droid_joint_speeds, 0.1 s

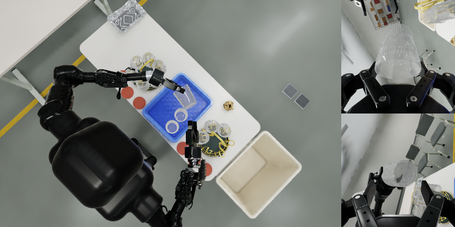R joints -12 -41 75 102 -66 18 31, 353 -151 375, 69 72 5, 27 -19 -94, 78. L joints -30 28 -36 -84 70 -16 -27, 425 -20 381, 35 -93 -13, 25 23 -94, 81. Camera 211 -150 1388, 9 9 -99, 72 -70 0

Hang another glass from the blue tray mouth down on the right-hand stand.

[-0.06, 0.53, 0.14, 0.13, 0.13, 0.08, -0.10, 0.11, 0.19, -0.13, -0.11, -0.17, -0.26, 0.10, -0.17, 0.32]
